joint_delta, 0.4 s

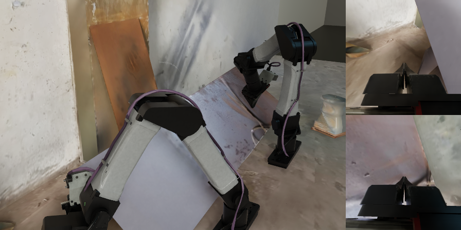R joints -38 86 52 -35 30 71, 212 -466 76, -6 -59 -80, -91 36 -19, 0. L joints 55 121 65 -21 81 76, 339 439 54, 84 -53 -15, -53 -85 2, 0. Camera -260 922 631, 50 -78 -39, -84 -54 -1

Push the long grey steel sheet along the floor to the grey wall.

R494536517573433493500 L462478445528503476500
